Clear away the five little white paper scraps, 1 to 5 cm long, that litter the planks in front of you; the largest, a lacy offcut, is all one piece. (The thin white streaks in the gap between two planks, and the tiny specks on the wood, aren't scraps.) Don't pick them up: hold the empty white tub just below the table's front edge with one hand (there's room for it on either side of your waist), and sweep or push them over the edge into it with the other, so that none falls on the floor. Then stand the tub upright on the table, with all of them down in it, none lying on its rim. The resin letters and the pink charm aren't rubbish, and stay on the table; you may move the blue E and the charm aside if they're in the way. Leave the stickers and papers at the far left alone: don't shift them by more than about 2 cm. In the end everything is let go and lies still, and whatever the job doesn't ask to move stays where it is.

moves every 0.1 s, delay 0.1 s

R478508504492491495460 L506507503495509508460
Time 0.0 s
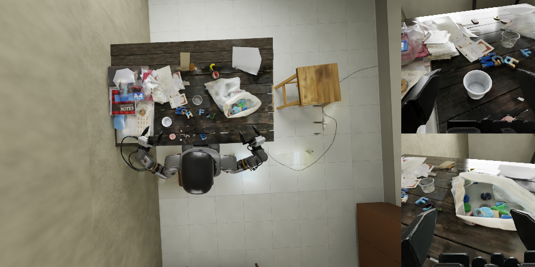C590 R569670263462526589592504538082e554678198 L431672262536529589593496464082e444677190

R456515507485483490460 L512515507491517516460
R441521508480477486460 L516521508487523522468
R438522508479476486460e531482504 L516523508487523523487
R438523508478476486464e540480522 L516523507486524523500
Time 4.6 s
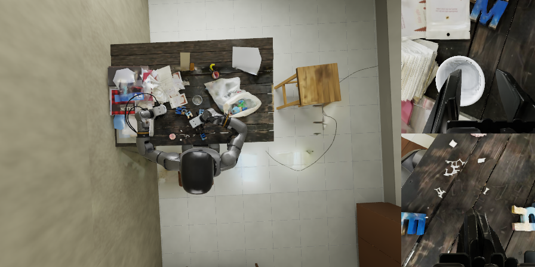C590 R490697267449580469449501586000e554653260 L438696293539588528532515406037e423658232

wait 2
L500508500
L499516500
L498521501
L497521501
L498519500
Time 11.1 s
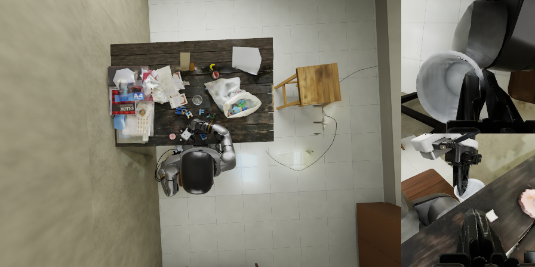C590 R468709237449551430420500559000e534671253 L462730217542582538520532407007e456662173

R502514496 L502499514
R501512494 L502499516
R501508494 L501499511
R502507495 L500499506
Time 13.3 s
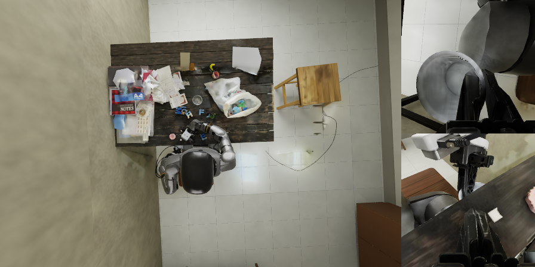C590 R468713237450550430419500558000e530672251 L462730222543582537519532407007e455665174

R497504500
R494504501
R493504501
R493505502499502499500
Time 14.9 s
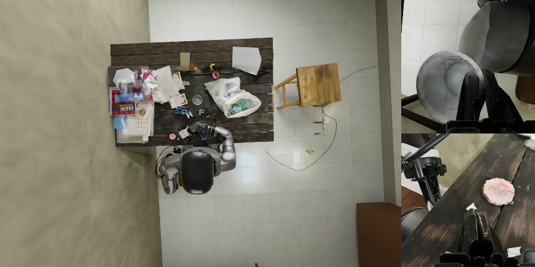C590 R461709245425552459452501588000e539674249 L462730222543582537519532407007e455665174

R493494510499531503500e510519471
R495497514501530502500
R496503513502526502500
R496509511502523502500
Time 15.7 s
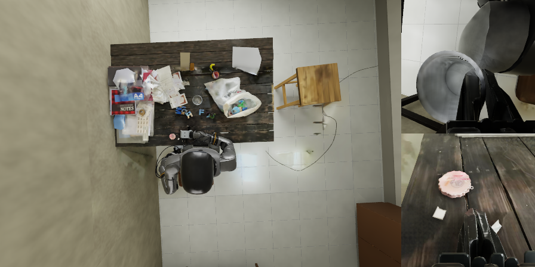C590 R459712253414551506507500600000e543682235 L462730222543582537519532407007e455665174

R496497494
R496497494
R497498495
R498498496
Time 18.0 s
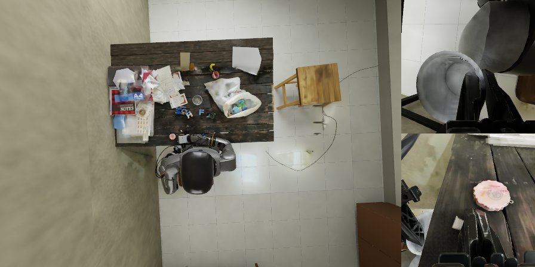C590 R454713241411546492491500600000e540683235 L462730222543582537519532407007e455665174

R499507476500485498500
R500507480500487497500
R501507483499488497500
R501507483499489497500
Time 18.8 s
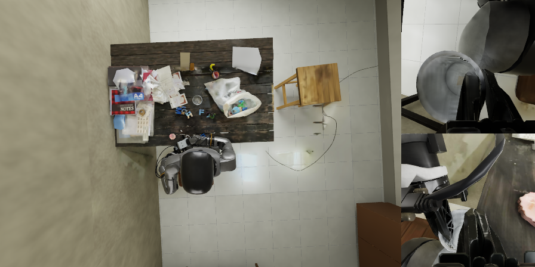C590 R457712231419549468464500593000e541680240 L462730222543582537519532407007e455665174

R540479539501477496500
R542485540500474497500e508476529
R542496542500476497500e501481521
R540501543501479497500
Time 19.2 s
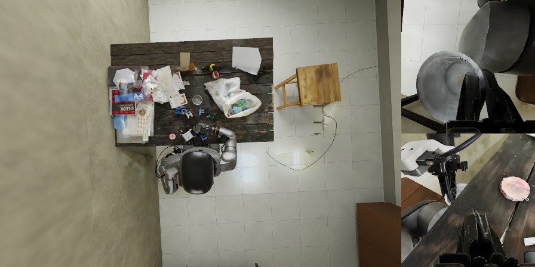C590 R470707242433553449439500580000e544673250 L462730222543582537519532407007e455665174

R531508535501485498500
R521511525500491499500
R511508515500497500500
R505502512
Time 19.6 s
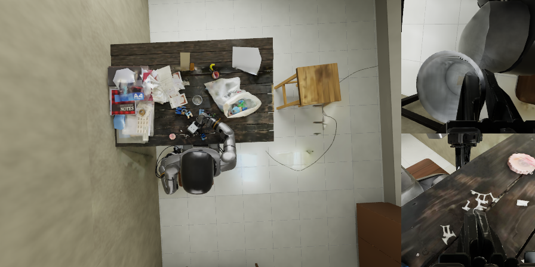C590 R479711251446555437425502566000e541670254 L462730222543582537519532407007e455665174

R501498508
R500497508
R500497508
R500497508
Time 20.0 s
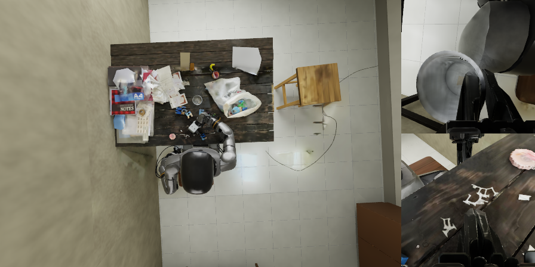C590 R480711252447556436424501565000e540670254 L462730222543582537519532407007e455665174

R500497506
R499498503
R500499502
hold
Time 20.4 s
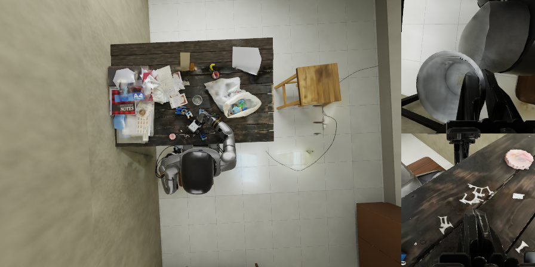C590 R480711253445555437425501566000e540669254 L462730222543582537519532407007e455665174

hold
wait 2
R499504499500499500517
R498507498500499500517
R497510497500499500512
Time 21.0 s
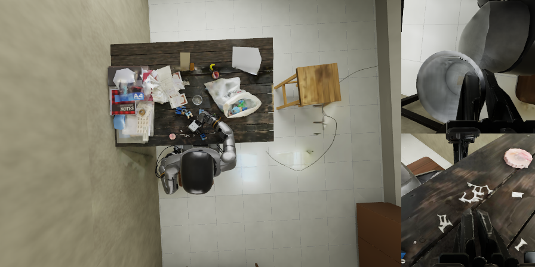C590 R480711253445555437425501566010e539670254 L462730222543582537519532407007e455665174

R497511495
R497510493
R497507491
R495505490
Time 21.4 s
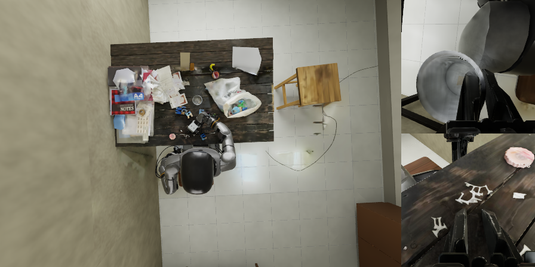C590 R478713252444554437425500566017e537670254 L462730222543582537519532407007e455665174

R495505488e499499501
R493505487e499499501
R491505483499499498500
R489505480499499497500
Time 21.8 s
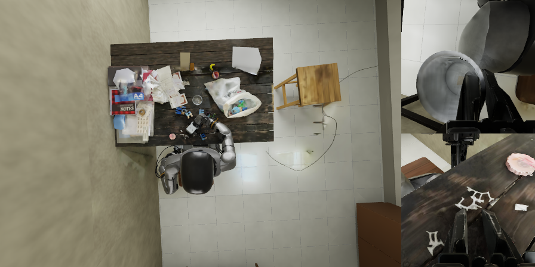C590 R475713249445555437424499566017e537670254 L462730222543582537519532407007e455665174

R486505477499499497500
R484505474
R483505474
R483505474
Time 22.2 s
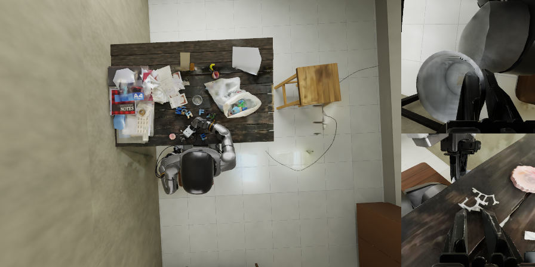C590 R469713243445554436425500566017e535671253 L462730222543582537519532407007e455665174

R483506475
R485506478
R488506481
R491506484
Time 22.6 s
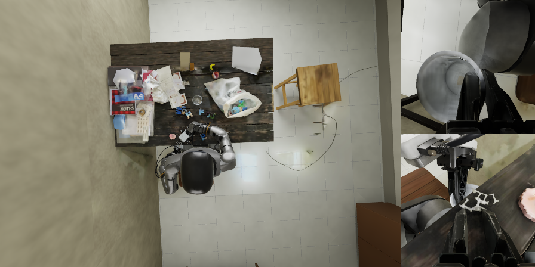C590 R462713235445554436424500565017e531673251 L462730222543582537519532407007e455665174

R493505485
R493506485
R493506485
R500501494
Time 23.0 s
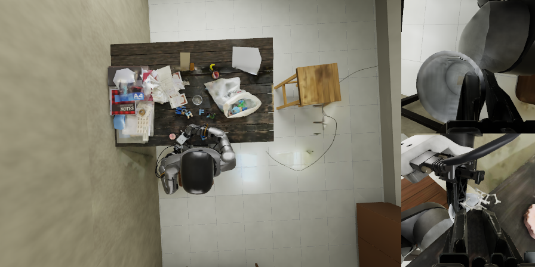C590 R459713231445554436424500565017e530673250 L462730222543582537519532407007e455665174

R508496503
R509485521500512500500
R505476534499525502500
R501477541498533505500e532508490
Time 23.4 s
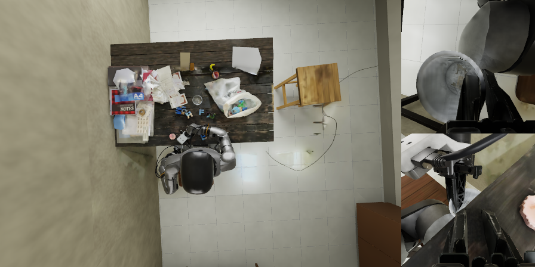C590 R462711236441557442431501572017e533673250 L462730222543582537519532407007e455665174

R499485541498534505500e524512483
R500493546500535505500
R502496549501535504500
R502499545501532504500
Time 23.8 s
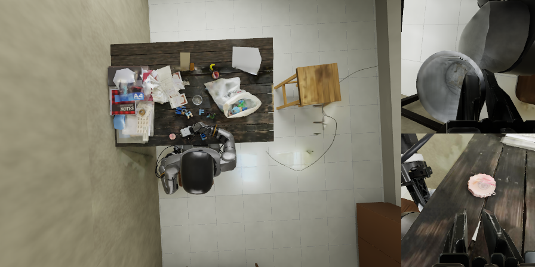C590 R463707251420552471467502594017e542676246 L462730222543582537519532407007e455665174

R503501542500530503500
R503508532500523502500
R502513523500517502500
R500510512501509501500
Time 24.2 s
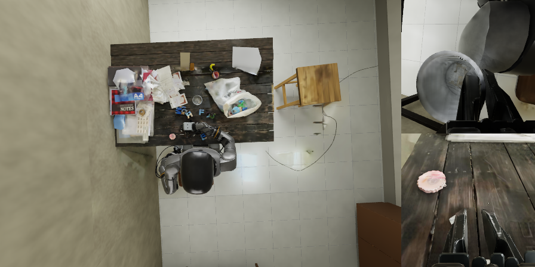C590 R464709265413549499500502600017e544679242 L462730222543582537519532407007e455665174

R500506505501504500500
hold
R499501498
R498500497
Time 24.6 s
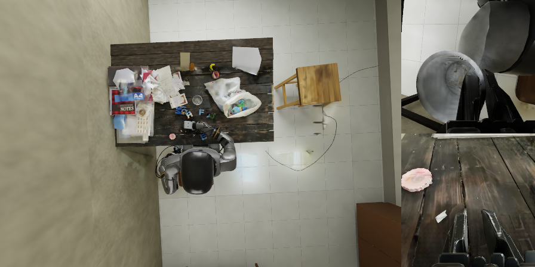C590 R464711268413549504506502600017e544679241 L462730222543582537519532407007e455665174

R498500497
R499500497
R499500498
R499500498
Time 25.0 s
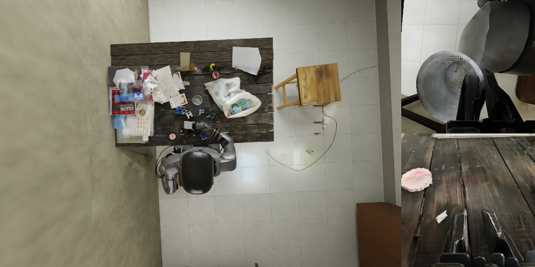C590 R464711268413549505506501600017e544680240 L462730222543582537519532407007e455665174

hold
hold
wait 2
R498503496500500501483
R497507493500500501484
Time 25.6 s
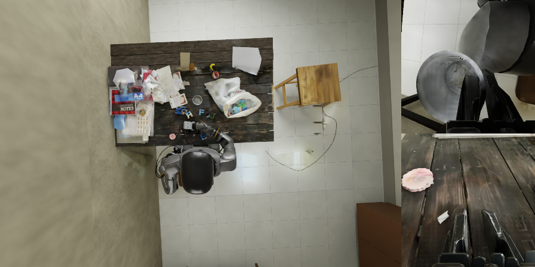C590 R464711267413549505506501600011e543680240 L462730222543582537519532407007e455665174

R496509491501500501495
R497511491
R496507490
R497506489
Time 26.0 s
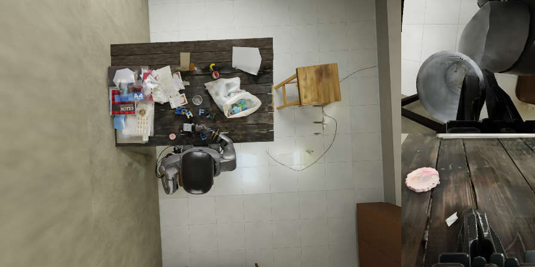C590 R462713264411546505506500600000e543681238 L462730222543582537519532407007e455665174

R499506488
R499506487
R498506483
R496506479
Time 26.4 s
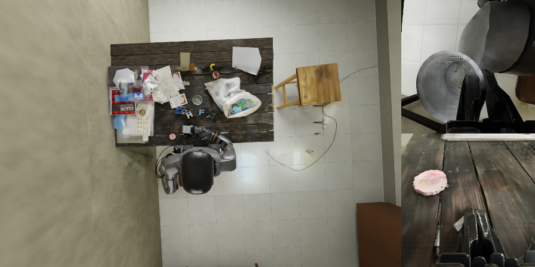C590 R460713261411545506507499600000e542682236 L462730222543582537519532407007e455665174

R494506473
R493506470
R492506467499494498500
R492506466499490498500
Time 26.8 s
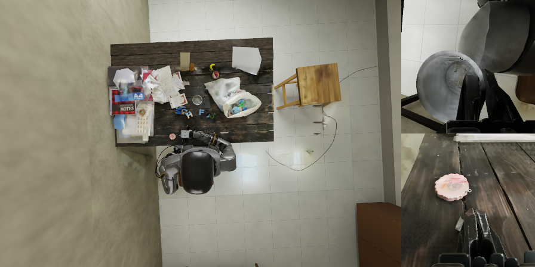C590 R457713252411545506506500600000e542683232 L462730222543582537519532407007e455665174

R492507464499484498500
R492507463499481497500
R494507467499481497500
R497507471499483497500
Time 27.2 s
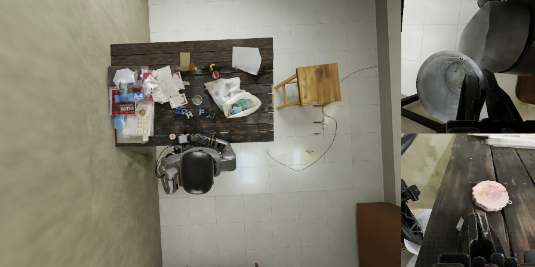C590 R453713241412545490488499599000e540683233 L462730222543582537519532407007e455665174

R499507476499485498500
R500507478499487498500e494500500
R501507480499488498500e494501499
R502507482500489497500
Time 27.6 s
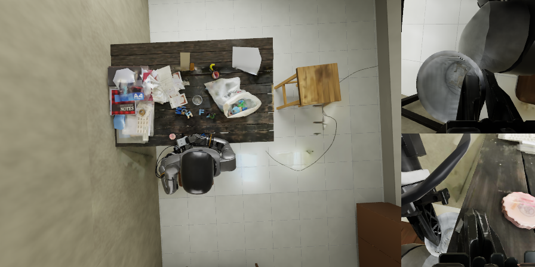C590 R452713233415545474471500596000e537683235 L462730222543582537519532407007e455665174

R508502490500492497500
R514496497499496497500
R529486506500489497500
R539477513500480498500
